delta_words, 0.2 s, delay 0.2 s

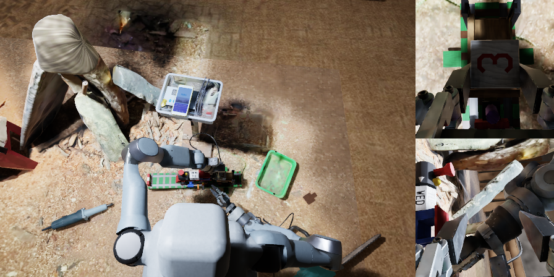R 23 1281 263, -69 0 73, 13 -98 12, 57. L 84 1422 373, 48 87 -4, 0 -4 -100, 45. Camera 1568, 0 92 40, 100 0 0

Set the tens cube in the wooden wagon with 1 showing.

R right 0 open 1 L left 1 down 4 tipaway 0 close 45
